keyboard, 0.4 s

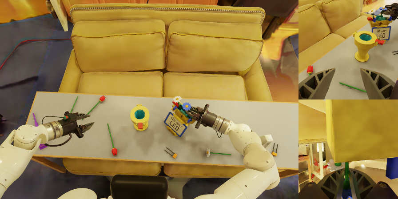R 194 1052 494, -87 5 49, -50 1 -87, 5. L -298 983 397, 65 58 49, 60 0 -80, 43. Camera 1450, -1 89 46, 100 1 0

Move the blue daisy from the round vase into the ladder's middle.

R> f1 s1 x5
